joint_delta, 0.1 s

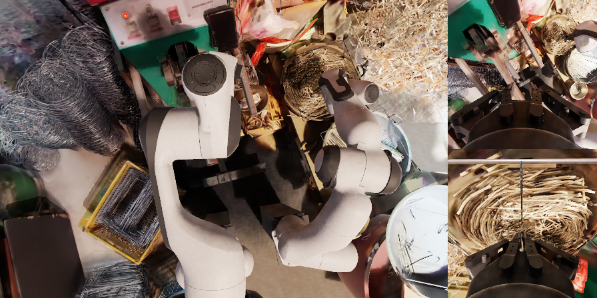R joints -19 41 -5 -106 55 160 54, 636 -448 512, 41 8 -91, -17 99 1, 5. L joints 3 -15 -10 -101 -5 93 -28, 487 82 1023, 12 -6 -99, -41 -91 1, 36. Camera 285 96 1752, 10 -1 -99, -15 -99 0

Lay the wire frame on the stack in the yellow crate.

R525433471463464476537495 L503495491494498491418500
